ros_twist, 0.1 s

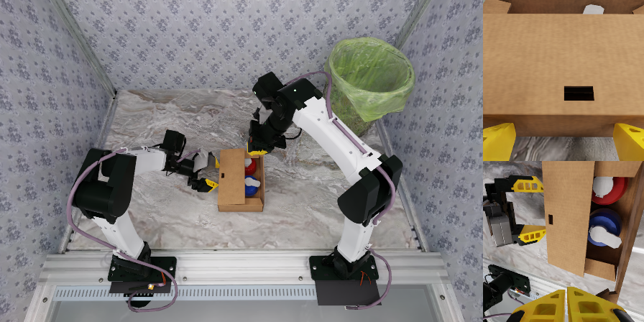R 288 -36 222, -3 41 -91, -1 -91 -41, 0. L 298 93 50, -2 -86 -51, -100 1 2, 70. Camera -112 -1 853, 50 0 -87, 0 -100 -1

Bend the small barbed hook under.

right_twist: {linear: {x: 0.000, y: -0.002, z: -0.045}, angular: {x: 0.00, y: 0.03, z: 0.01}}
right_gripper: {position: 0.000}
left_twist: {linear: {x: 0.000, y: 0.000, z: 0.000}, angular: {x: 0.00, y: 0.00, z: 0.00}}
left_gripper: {position: 0.070}
